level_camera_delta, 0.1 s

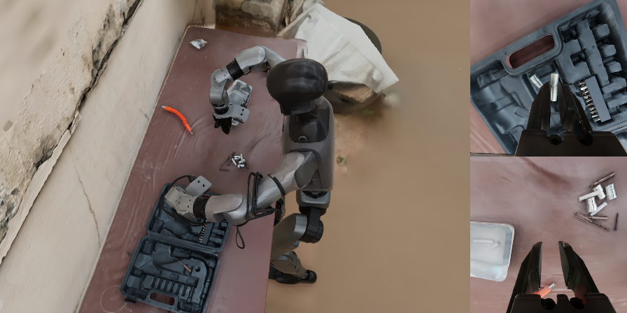R -19 1052 834, 18 98 -3, -26 2 -96, 21. L -115 1073 530, 23 94 26, 75 0 -67, 9. Camera 1119, 1 83 56, 100 -1 0

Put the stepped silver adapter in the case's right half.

R492500462499496500499 L499513495499494499513
